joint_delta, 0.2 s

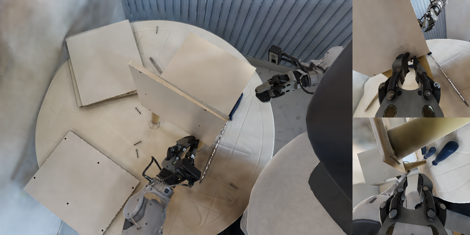R joints -122 -46 94 -91 40 -21 57, 241 -250 126, 51 83 -21, -29 -7 -96, 27. L joints 57 -49 -13 -81 91 -3 48, 288 8 160, 14 -99 -1, -86 -12 -49, 8. Camera 216 163 1075, 17 -18 -97, -74 -67 0

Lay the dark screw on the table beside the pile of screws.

R417444503399462452453501 L517495475509367337481492
